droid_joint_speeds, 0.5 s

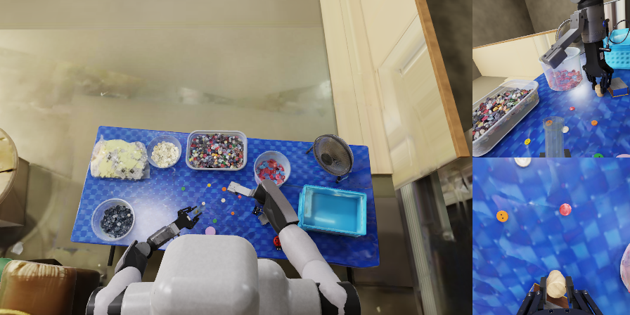R joints 12 10 -33 -62 -44 49 53, 332 -135 31, 0 1 -100, 87 -50 0, 25. L joints 3 18 24 -36 10 -56 -20, 311 125 84, 62 -73 -29, -79 -56 -25, 25. Camera 58 -22 1419, 34 -2 -94, -2 -100 1

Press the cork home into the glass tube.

[-0.03, 0.12, -0.05, -0.28, -0.04, 0.15, 0.18, 1.00, 0.00, 0.00, 0.00, 0.00, 0.00, 0.00, 0.00, 1.00]
